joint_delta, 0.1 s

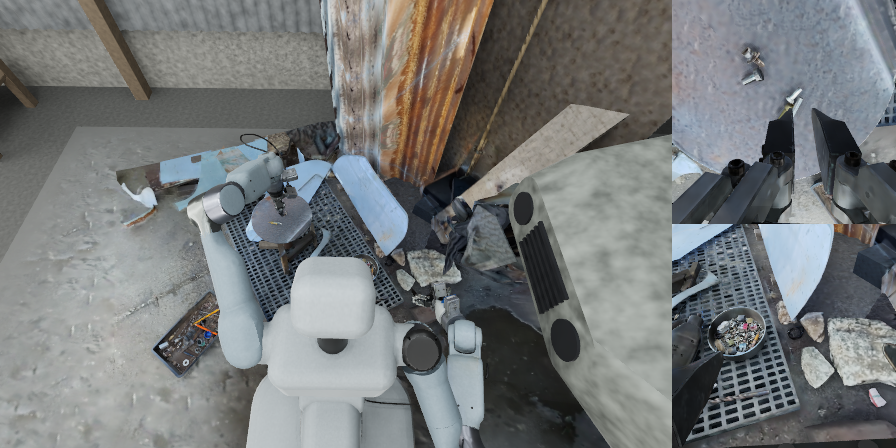R joints -121 69 71 135 27 -29 -30, 300 -338 358, 78 20 -58, 25 -97 0, 101. L joints -56 -72 127 -67 -77 31 53, 596 228 391, 2 1 -100, -93 -37 -2, 13. Camera -199 -7 1617, 52 0 -86, 1 -100 0

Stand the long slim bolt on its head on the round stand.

L517418534502590459530501
